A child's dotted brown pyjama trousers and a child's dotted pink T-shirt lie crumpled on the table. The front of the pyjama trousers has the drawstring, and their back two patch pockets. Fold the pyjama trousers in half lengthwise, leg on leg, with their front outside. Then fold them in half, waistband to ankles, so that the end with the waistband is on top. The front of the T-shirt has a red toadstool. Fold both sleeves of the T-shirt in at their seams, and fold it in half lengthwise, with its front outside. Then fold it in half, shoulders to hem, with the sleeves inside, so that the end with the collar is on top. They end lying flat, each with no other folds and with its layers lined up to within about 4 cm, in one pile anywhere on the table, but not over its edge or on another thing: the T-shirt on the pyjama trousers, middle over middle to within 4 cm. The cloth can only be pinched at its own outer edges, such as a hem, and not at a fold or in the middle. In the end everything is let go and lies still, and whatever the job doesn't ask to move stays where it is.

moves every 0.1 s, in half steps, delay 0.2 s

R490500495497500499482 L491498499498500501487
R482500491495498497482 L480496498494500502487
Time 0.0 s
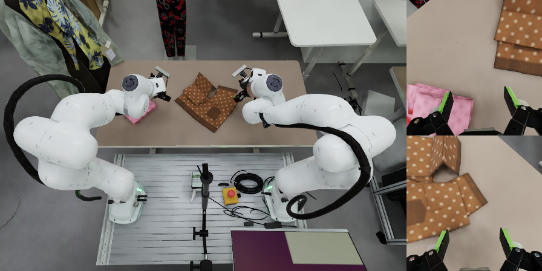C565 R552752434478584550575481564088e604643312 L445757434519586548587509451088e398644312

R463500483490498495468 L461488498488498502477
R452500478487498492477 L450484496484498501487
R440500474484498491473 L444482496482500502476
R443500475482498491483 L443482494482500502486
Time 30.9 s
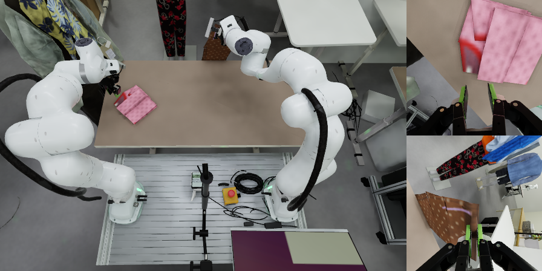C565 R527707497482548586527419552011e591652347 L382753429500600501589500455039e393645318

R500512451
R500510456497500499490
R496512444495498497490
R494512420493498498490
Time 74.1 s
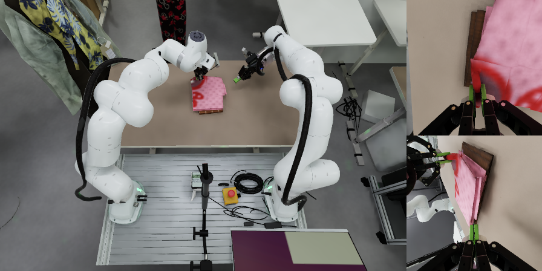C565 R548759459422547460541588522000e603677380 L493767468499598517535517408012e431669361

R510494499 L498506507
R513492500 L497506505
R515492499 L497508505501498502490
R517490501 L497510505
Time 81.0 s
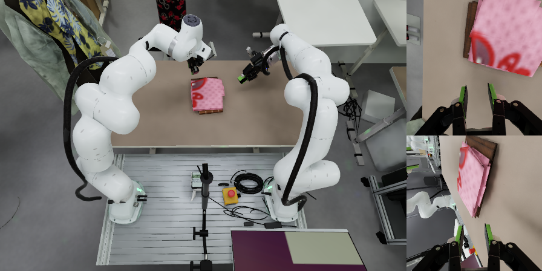C565 R552756455422547459542588522040e605672376 L486738458497599517536517408040e423657348

hold
hold
hold
hold
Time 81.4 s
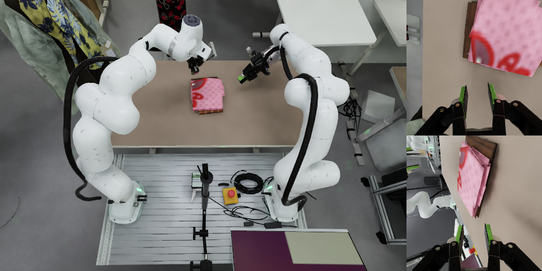C565 R552756455422547459542588522040e605672376 L486738457497599517536517408040e423657348

hold
hold
hold
hold
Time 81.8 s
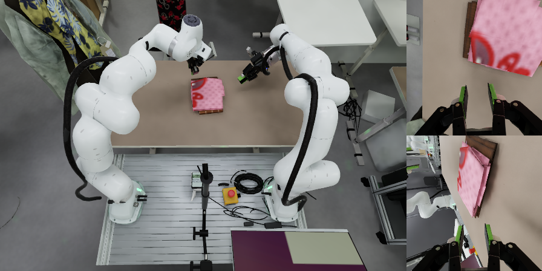C565 R552756455422547459542588522040e605672376 L486738457497599517536517408040e423657348

hold
hold
hold
hold
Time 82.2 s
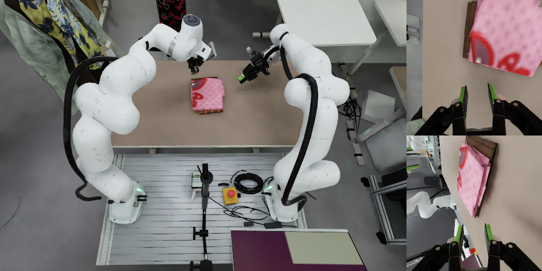C565 R552756455422547459542588522040e605672376 L486738457497599517536517408040e423657348

done
